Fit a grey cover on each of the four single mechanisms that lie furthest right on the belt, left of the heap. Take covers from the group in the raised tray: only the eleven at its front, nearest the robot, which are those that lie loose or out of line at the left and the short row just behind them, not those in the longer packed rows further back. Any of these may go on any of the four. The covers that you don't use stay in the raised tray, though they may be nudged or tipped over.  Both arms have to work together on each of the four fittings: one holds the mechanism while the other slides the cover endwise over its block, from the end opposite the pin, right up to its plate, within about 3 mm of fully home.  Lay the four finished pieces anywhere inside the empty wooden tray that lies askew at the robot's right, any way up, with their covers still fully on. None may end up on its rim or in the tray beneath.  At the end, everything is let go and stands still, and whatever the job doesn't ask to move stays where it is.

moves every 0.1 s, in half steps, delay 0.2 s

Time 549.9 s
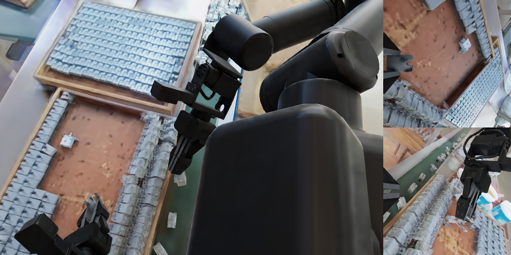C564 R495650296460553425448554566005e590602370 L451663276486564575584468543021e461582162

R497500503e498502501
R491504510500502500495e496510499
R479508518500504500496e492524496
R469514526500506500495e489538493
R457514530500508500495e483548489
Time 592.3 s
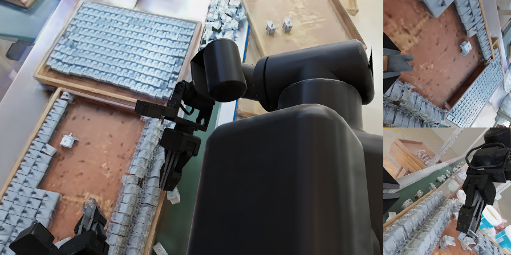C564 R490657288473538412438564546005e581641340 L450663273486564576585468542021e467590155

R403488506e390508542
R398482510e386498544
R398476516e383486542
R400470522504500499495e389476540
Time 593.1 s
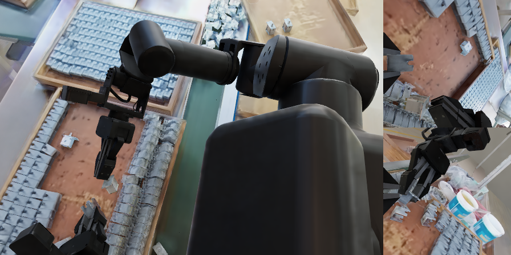C564 R452650293475537411438565544005e540640357 L450663273486564576585468542021e467590155

R469484513e472482512
R487492505e489492504
R496498501
hold
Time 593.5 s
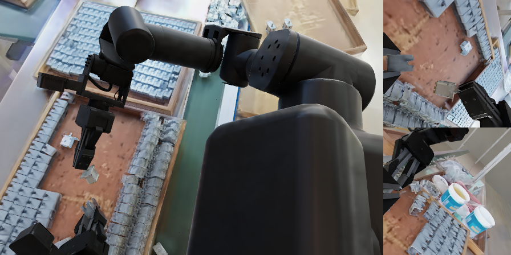C564 R443646296474539412439564547005e530635360 L450663273486564576585468542021e467590155

hold
hold
L507498508
L513496519498498501490
L520492527
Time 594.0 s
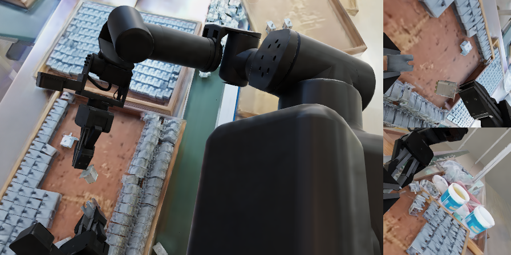C564 R443646296474539412439564546005e530635360 L450663273486564576585468543021e466590155

L513492519
L512492517
L513492521
L520490527
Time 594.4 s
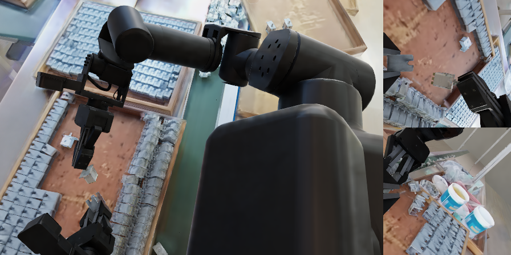C564 R443646296474539412439564546005e530635360 L452662276485565575584469544021e465591158

L512492517
L505488515
L500484517
L495482516e494504508
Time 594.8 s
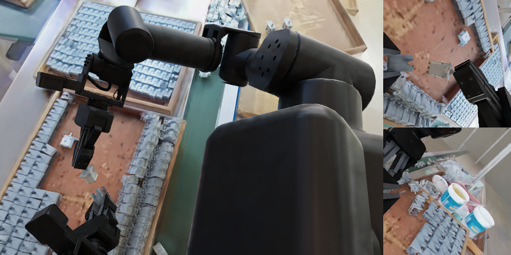C564 R443646296474539412438564546005e530635360 L455661280486565575584468544021e463591160

L493486511e498504505
L494490508
L495492510
L495496510501498502490
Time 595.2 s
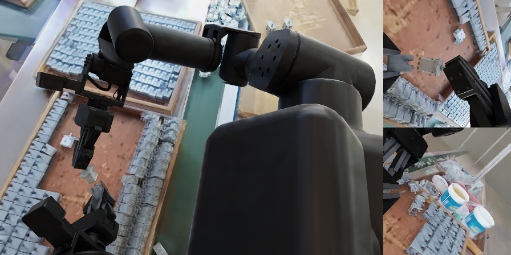C564 R443646296474539412438564546005e530635360 L454658282486564575584468543021e462591162

L497500510
L499502511505500502490
L499504511510498503490
L501506508518496504490
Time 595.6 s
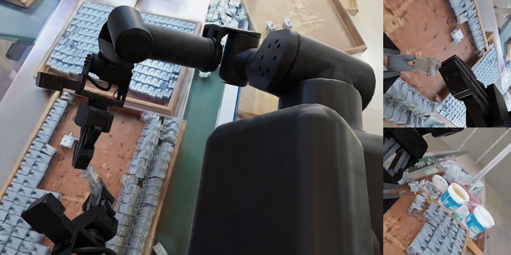C564 R443646296474539412439564546005e530635360 L453658284484564576584469544021e462592163

R501498497 L500506506525494506490
R501498497 L502506506525494506490
L502506506525494506490
L502502506523494505490
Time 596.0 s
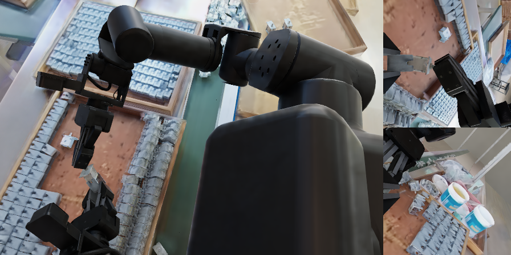C564 R443646296474539412439564547005e530634360 L452658286479550584585467541021e464598161

L504502505520494504490
L500496506511496502490
L500496506e504512501
L491494505e502506499
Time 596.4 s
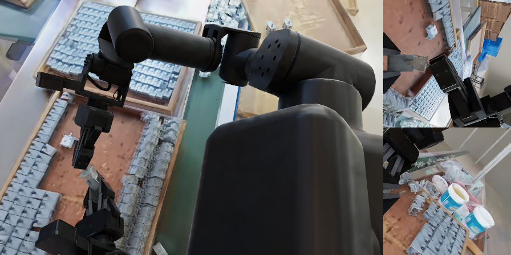C564 R443645296474539412438564546005e530634360 L452657288474536590585464539021e467605160

L488496502
L489500499
L491500499
L490500497
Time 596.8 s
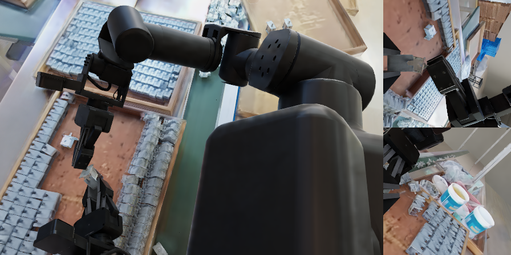C564 R443645296474539412438564546005e530634360 L451657289473535590585464539021e468606160

L489500498
L487498500499502504490
L488494502500504506490
L491492503498508511490
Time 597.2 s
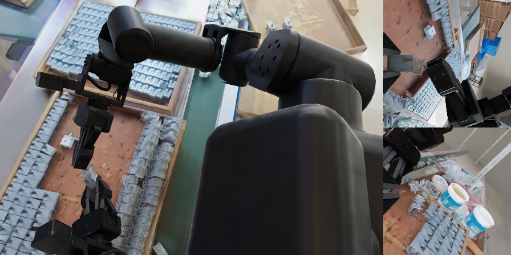C564 R443645296474539412438564547005e530635360 L450657288474535590585464538021e468606160

L492488507498512518490
L493486509498514520490
L497488510498514520490
L498494505498508513490
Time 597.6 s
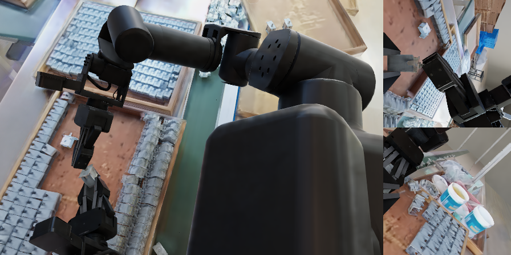C564 R443645296474539412438564546005e530634360 L449656289478534592590472532021e467604160

L499496503
L499496503
L499496503
L499496503
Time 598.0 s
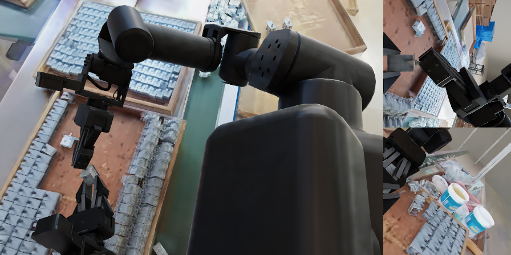C564 R443645296474539412438564546005e530634361 L449655290480533592594479528021e466603161

L499496503
L499496503
L499496503
L501496502
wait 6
R501500497502502499534 L501500497
R501500497502502499534 L502504495
R498498501494490508527e505478526 L503510490504512492490
R499498503491480516510e506466536 L502514487509522482490
R498506507493478517500 L490516482508520480490
R499502503493478517500 L489514487507520483490
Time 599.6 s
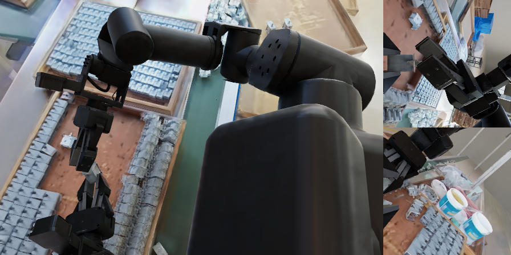C564 R443645295477535409434563541037e530633362 L451653290488530595595475520021e466603161

R497502503494478519500 L492512488507522483490
R496500501492478520500 L490510491506522481490
R496500501491478518500 L489512491506522481490
R494500502489478518500 L490512491506522481490e496518518
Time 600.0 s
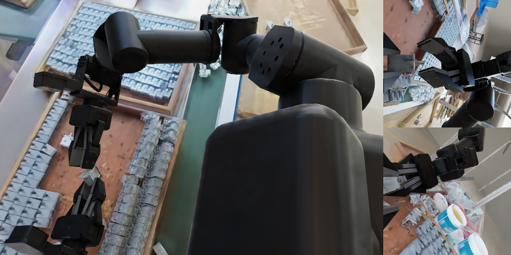C564 R444645296490527404420555524039e529629365 L450653289508522597592462501021e465603162

R492498501493488511500 L487506494502510489490e499514509
R491498499 L485498499
R494494500 L490494501
R494496500 L490494501
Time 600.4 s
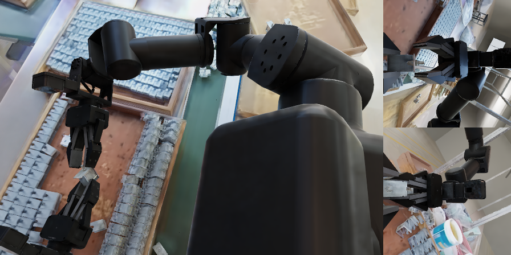C564 R444646296500521402413548510039e526629364 L448652288522516596588454488021e464604164

R494496500 L492496501
R494496500 L491498499
R496498499 L493500498
R496498499 L493500498
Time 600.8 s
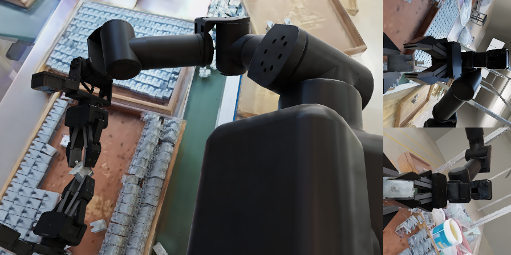C564 R444645296500521402413548510039e526629364 L446649290521516596588454488021e463603165

L495504498
L495504498
L495504498
L495504498
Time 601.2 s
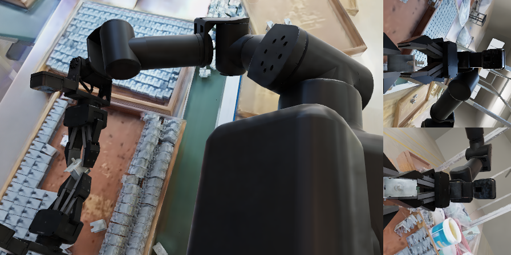C564 R444645296500521402413548510039e526629364 L445647290521516596588454488021e463602165

L494504496
L494506496
L494506496
L497506497
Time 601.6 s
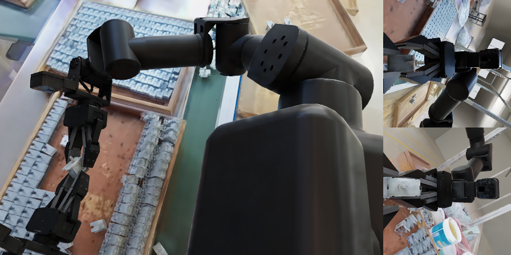C564 R443645296500521402413548511039e526629364 L444645291521516596588454488021e462601166

L497506497
L495504498
R500500500500500500495 L495506498
R500500500500500500495 L494506496
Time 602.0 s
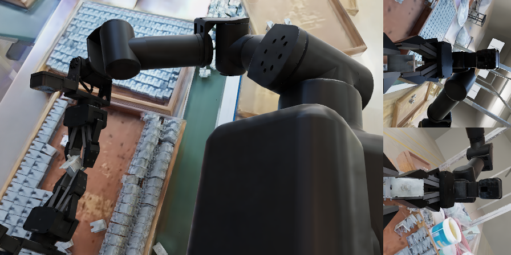C564 R443645296500521402413548511039e526629364 L444644291521516596588454488021e462601166

L496506495
L494504496
L496508495
L498510494
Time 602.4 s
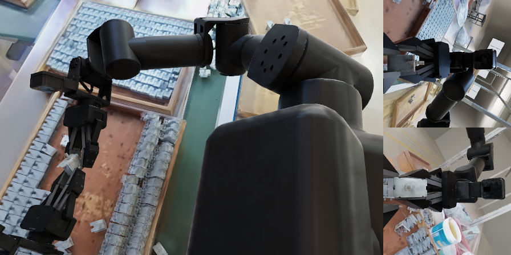C564 R443645296500521402413548511035e526629364 L443643292521516596588454488021e462600166

L498512494
R500500500500500500466 L498512494
R500500500500500500466 L498512494
R500500500500502500477 L503508497
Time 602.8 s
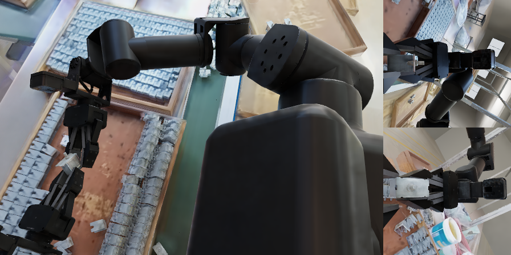C564 R443645296500521402413548510029e526629364 L442642292521516596588454488021e462600166

R501500502502502499480 L503508497
R501500502500500500480 L504508499
R501500502500500500480 L504506499
L504506499
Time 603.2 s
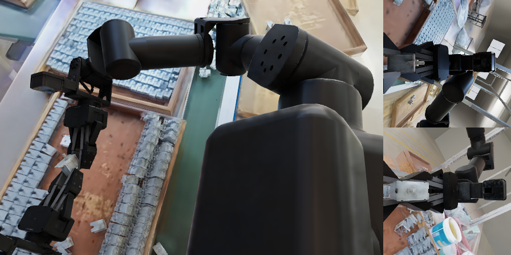C564 R444645296499521402413548511020e526629364 L442643291521517596588453489021e462600166

L501506497
L501504497
L502504499
L502504499
L502504499
L502504499
L502504499
L502504499
L502504499
L502504499
L502504499
L501504497
L501504497500500500526
L501504497500500500526
L499500496500500500522
R502500495 L492486496503500501506
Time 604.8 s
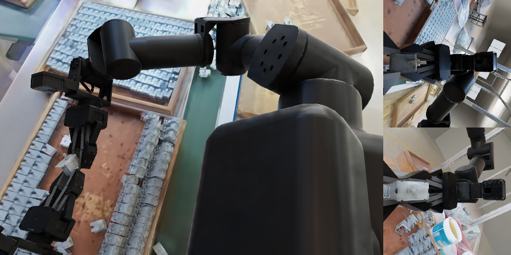C564 R443645296499521402413548511020e526629364 L443644291522517596587453489032e462600166

R502500495 L491488493
R501502497 L492492490
L494492489
L495492491
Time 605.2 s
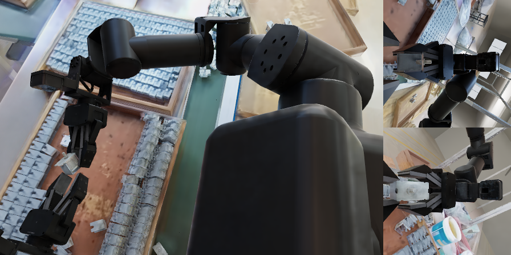C564 R443645296499521402413548512020e526629364 L443644289522517596587452488045e462600165

L495494491
L496494495
L494488487
L493482481
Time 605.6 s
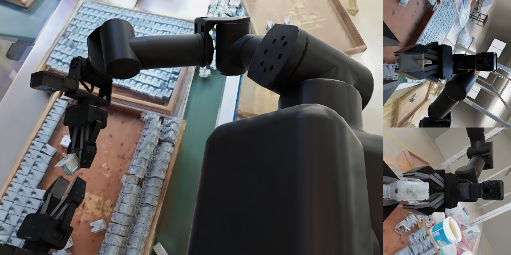C564 R443645296499521402413548511020e526629364 L442644288522517596587452489045e463599163

L490484482
L494488494
L496492499
L498494501
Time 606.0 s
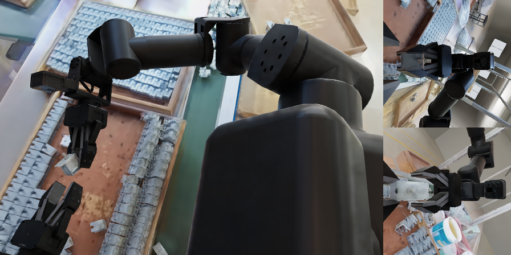C564 R443645296499521402413548511020e526629364 L441642285522517596587452489045e464598161

L498494501
L496494501
L496494501
L498496501
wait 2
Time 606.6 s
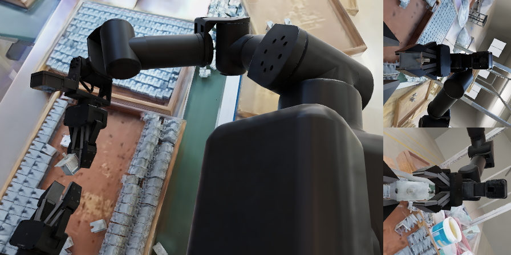C564 R443645296499521402413548511020e526629364 L441641285522517596587453488045e464598161

hold
R498498501e502500499
R491498510501504504490e504502499
R480498522504510505490e507506496
R470498536504518505490e511510494
R463498547504522505490e512514492
R458498563506528506490e516516490
